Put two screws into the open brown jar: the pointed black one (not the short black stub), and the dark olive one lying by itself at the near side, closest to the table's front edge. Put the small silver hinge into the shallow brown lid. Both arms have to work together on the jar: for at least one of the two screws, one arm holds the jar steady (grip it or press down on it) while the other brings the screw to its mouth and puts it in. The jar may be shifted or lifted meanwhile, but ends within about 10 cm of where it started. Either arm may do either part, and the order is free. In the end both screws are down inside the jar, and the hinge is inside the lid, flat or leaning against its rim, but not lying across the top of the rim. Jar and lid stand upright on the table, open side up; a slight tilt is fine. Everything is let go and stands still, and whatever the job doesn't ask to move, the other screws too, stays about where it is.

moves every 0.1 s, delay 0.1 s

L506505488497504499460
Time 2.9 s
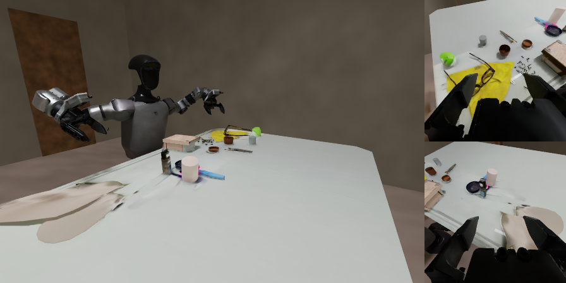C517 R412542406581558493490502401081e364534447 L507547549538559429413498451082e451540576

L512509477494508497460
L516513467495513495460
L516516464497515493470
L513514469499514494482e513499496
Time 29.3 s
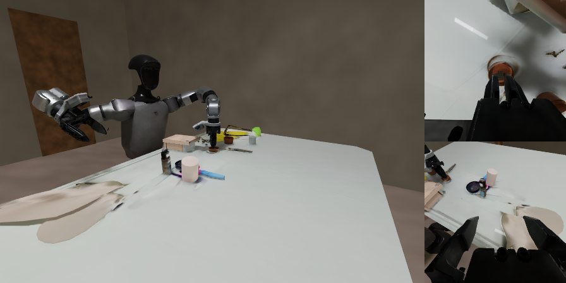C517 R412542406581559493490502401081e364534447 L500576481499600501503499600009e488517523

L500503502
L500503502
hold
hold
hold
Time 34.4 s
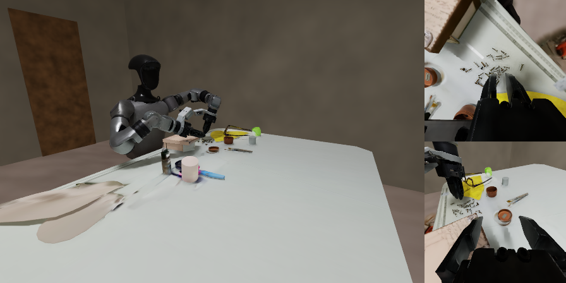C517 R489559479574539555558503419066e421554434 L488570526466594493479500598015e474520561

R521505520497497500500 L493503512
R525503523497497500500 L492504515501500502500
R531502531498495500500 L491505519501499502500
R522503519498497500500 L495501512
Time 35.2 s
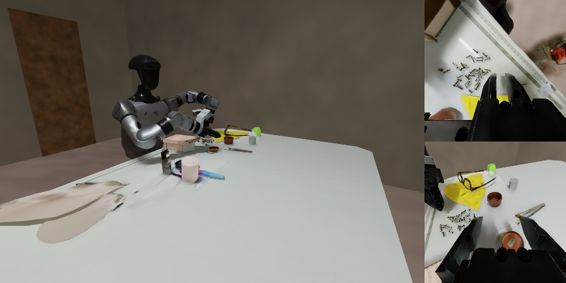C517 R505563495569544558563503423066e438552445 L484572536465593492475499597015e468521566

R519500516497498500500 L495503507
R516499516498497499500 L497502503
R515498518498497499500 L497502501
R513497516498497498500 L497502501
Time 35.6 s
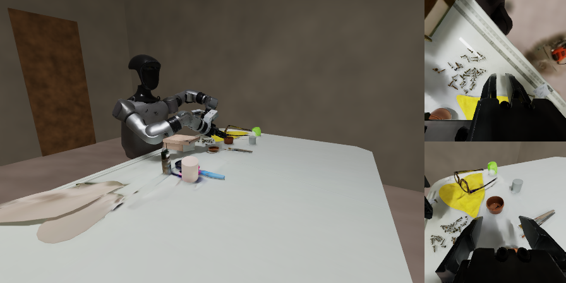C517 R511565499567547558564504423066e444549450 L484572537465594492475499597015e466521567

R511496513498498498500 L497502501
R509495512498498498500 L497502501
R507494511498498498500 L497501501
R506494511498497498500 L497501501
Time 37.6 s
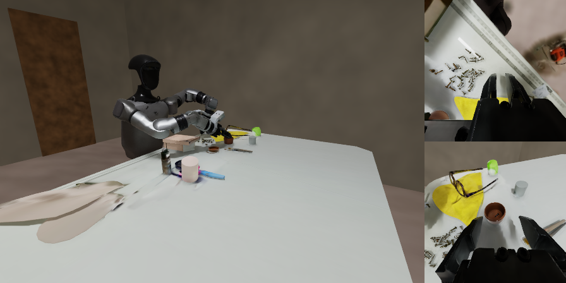C517 R517567504565549558565504424066e448546457 L483573537465593494476497597015e466520566

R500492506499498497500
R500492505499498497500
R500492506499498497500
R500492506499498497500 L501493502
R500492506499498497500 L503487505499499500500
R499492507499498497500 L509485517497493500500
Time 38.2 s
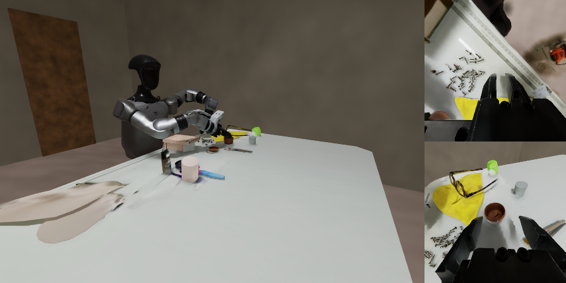C517 R517566504566548558565504424066e448546457 L483571538463593493475497597015e466519566

R499492507499497497500 L516485526494487498500
R500494505499498498500 L518486521493489495500
R500495504 L517491518492487493500
R500495504 L514496518492484494500
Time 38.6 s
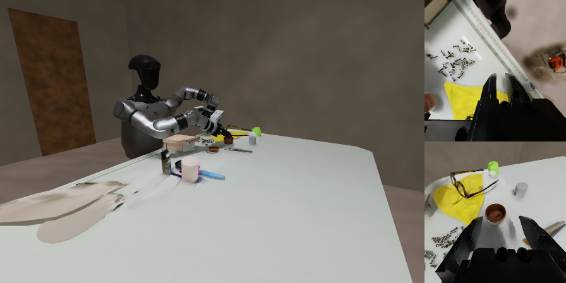C517 R517566504566548558565503424066e448546457 L486568546465592483462502593015e464516566

R500495504 L512500522494479496500
R500495504 L509503523496478498500
R500495504 L508504522499477500500
R500495504 L506505521501477501500
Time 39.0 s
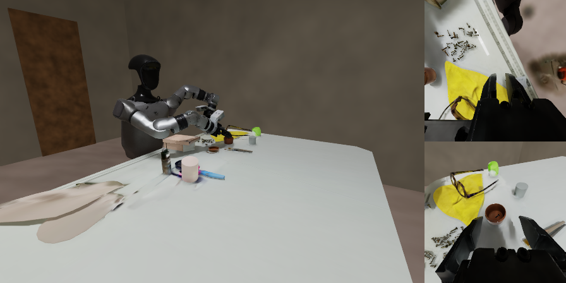C517 R517566504566548558565503424066e448546457 L490569552474592470442510581015e464516566

R500495504 L506505520502476502500
R500496504 L505505519503477503500
R499498503 L503504514503483502500e502496497
R499499502 L502504512503485503500e502495496
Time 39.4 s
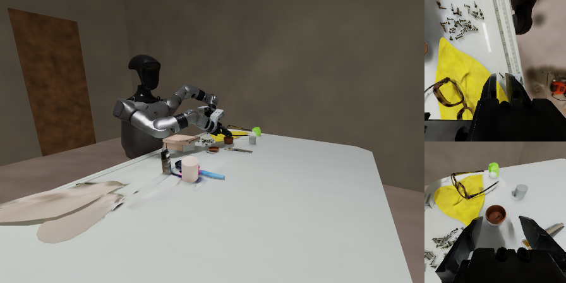C517 R517565505566548558566502425066e449546457 L491571557478591466424506564015e464516566

L504502510503486502500
L508500507501487500500
L504501508502490501500
L501502509503490502500
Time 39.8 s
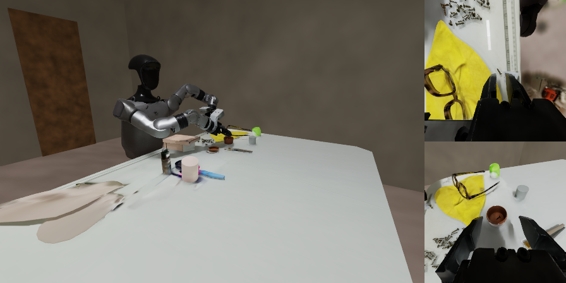C517 R517565505566547559566502425066e449546457 L493571559481591464416504554015e464515565

L500503510503489503500
L500504510503488503500
L501504510503488504500
L500503509503491503500
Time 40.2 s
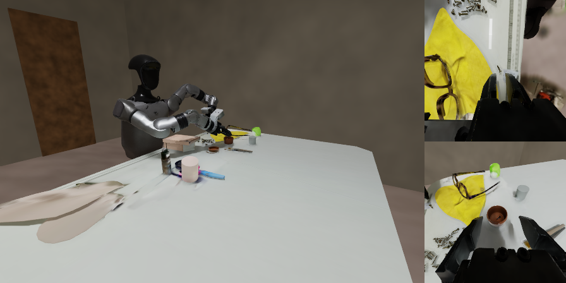C517 R517565505566547559566501425066e449546457 L493573560482591464410500544015e465516565

L500501507502495502500
L499500507502497501500
L499500506502498500500
L499500506
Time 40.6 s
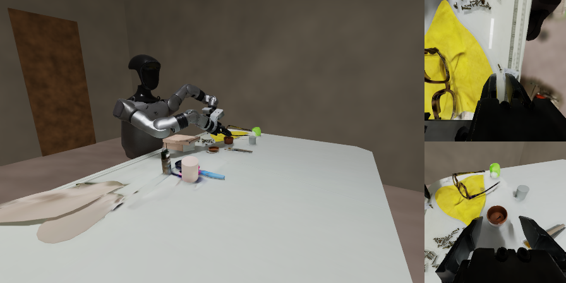C517 R517565505566547559566501425066e449546457 L493573561482591463409499541015e465516565

L498500506503499501500
L498500506503499501500
L498500506503499501500
L497500506503499501500
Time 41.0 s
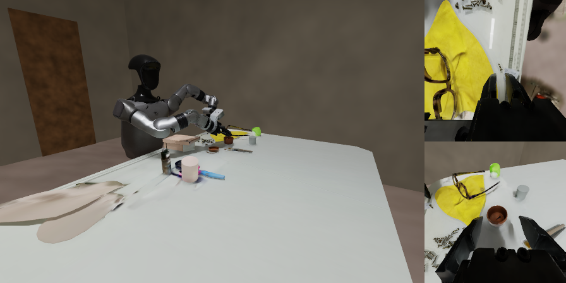C517 R517565505566547559566501425066e449546457 L494573561483591463409500541015e465516565

L497500506503499501500
L497500506503499501500
L498500507502498501500
L498500507502498501500
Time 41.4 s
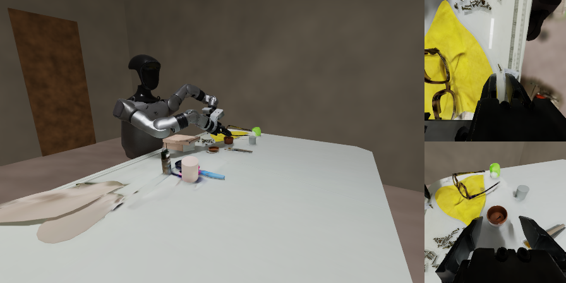C517 R517565505566547559566501425066e449546457 L493573561482591463409499541015e465516565

L498500507
L499500505
L499500505
R502500503 L498502504
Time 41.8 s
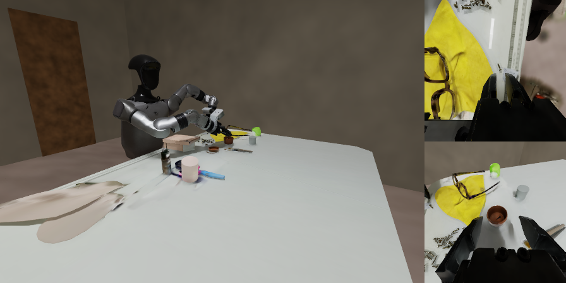C517 R517565505566547559566501425066e449546457 L493573561483591463409499541015e465516565

R503501505 L498503502502498500500
R505505507 L496506501503498501500
R505508509 L495508500503497501500
R506511507 L496509501503497501500
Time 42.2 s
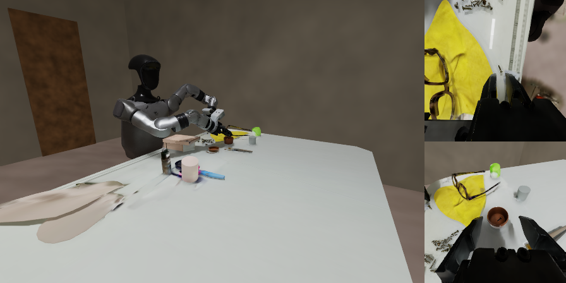C517 R518566507566548559566501425066e449545459 L493574559483591462408500539015e464515565

R506511507 L496508502503497501500
R505512506 L497507504503498501500
R505513505 L497505505503499501500
R503509504 L498503506503499501500
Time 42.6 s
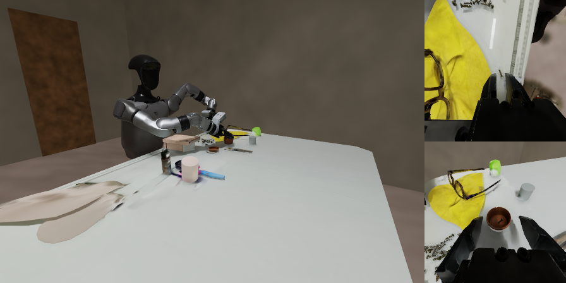C517 R520569509566547558566501425066e450546462 L493576558484591462407500538015e464515565

R503510502 L497504506503499501500
R502509503 L497504506
R502510502 L497504506
R500508503 L497503506
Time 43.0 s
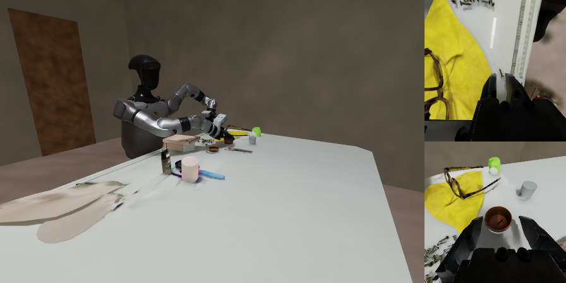C517 R521572510566547558566501424066e450546464 L493577558485591463407500538015e464515565

R500507502 L497503506
R500508502 L497503506502499502500
R501509502 L497503506502499502500
R501509504 L497503507502499501500
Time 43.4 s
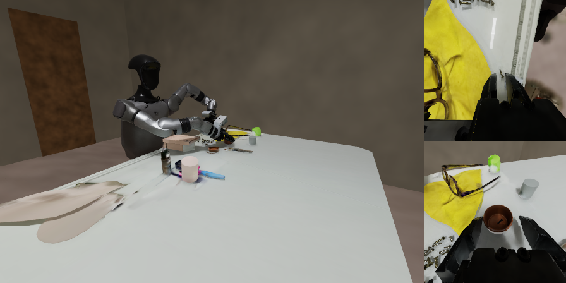C517 R521574510566547558565501424066e450547465 L493578558484591462407500538015e465515565

R500507503 L498503506
R500505502 L497502506503499501500
R499503502 L497502507503499501500
R499503501 L497502506503499502500
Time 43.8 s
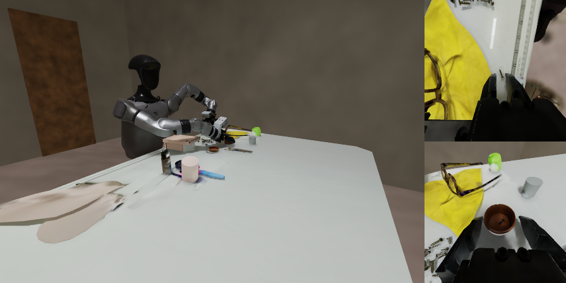C517 R522575510566547558565501424066e450547466 L493578558485591462407500538015e465515565

R498502502 L497502506503499502500
R498502502 L497502506503499502500
R498502503 L497502506
R498502503 L497502506
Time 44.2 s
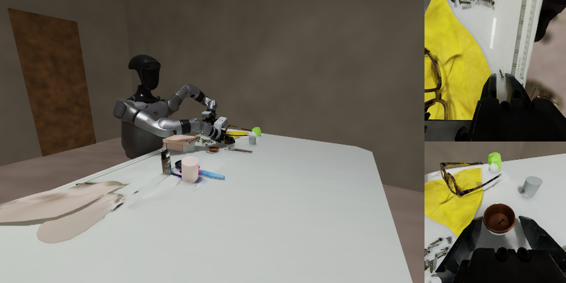C517 R522575511566547558565501424066e450547466 L493578558484591462407500538015e465515565

R499502502 L497502506
R499502502 L497502506
R499502502 L497502506
R499502502 L497502506
R499501502 L497502506
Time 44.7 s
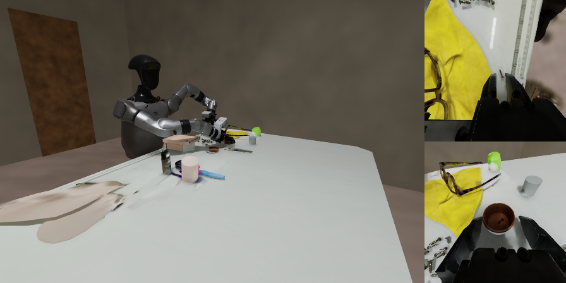C517 R522575510566547558565501424066e450547466 L493578558484591462407500538015e465515565

R499501501 L497502506
R499501502500499500476 L497502506
R499501502500499500476 L498501506
R499501502500499500486 L498500505501499501500
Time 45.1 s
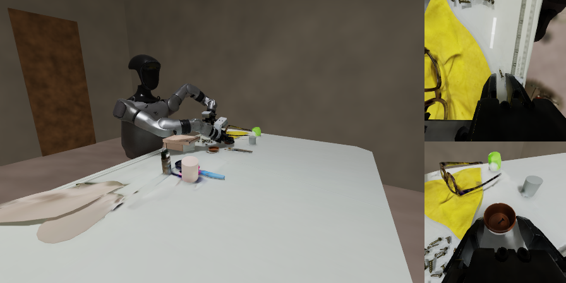C517 R522575511566547558566501424049e450547466 L493578558485592463407500538015e465515565

R499501501500500500493 L498499504
R499501501500500500493 L498500503499499501500
R499501502500500500493 L499500502
R499501502 L499501502498500501500
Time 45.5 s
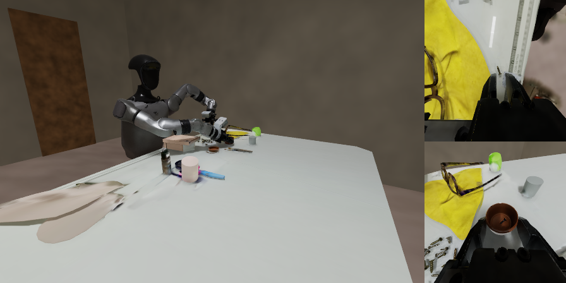C517 R522575511566547558566501425049e450547466 L492578560484592463407499537015e465516565

R499502501 L499502501
R499502501 L500502500
R499501502
R499502502
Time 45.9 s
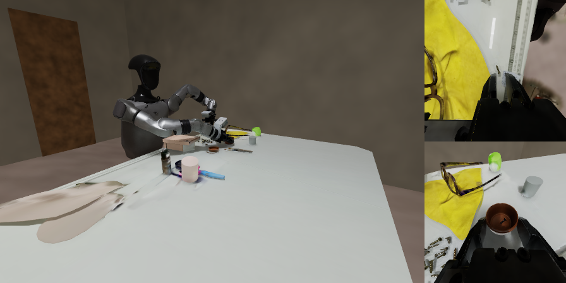C517 R522575511566547558566501425049e450547466 L492578560484591462408499538015e465516565

R499501501
hold
R499501501
R499501502
R498501502
R499502501
R499501502
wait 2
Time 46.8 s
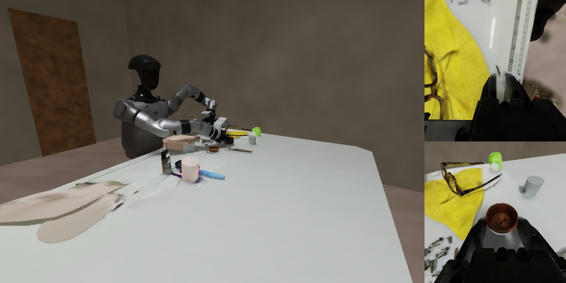C517 R522575511566547558566501425049e450547466 L492578560484591462408499538015e465516565

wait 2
L500501499
L500500498
L499500497
L499500497
L499500496
L500501496
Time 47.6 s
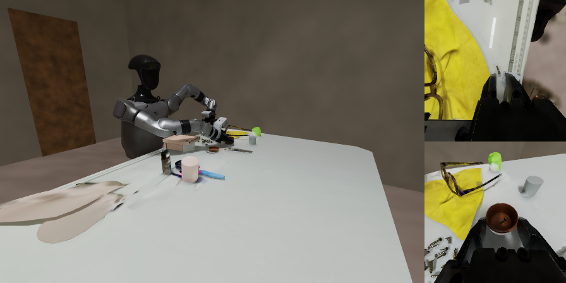C517 R522575511566547558566501425049e450547466 L492578560484591463407498536015e465516565

L500502496
L500502497
L499502497
L499502497
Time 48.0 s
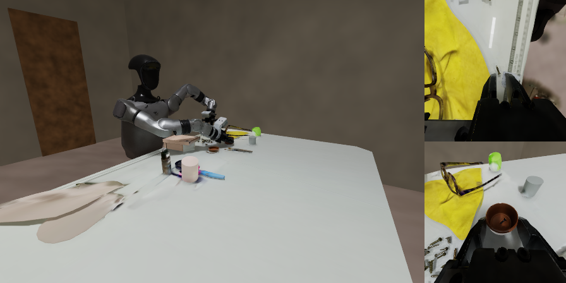C517 R522575511566547558566501425049e450547466 L492578560484591463407498537014e465516565

L499502497
L499502497
L499502497
L499502497
L499502497
L499502497
L499502497
L499502497
L499502497
L499502497
L499499497
L500496497
L500497497
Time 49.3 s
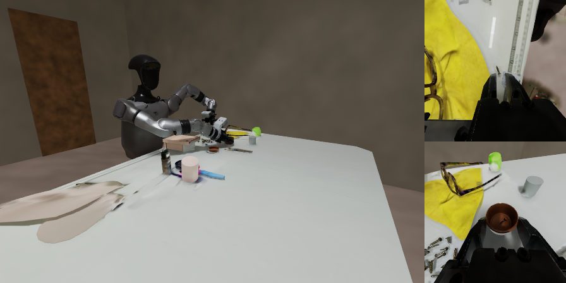C517 R522575511566547558566501425049e450547466 L492578560483591463407498537014e465516565

L501499497
L503501496
L502503496
L502503496
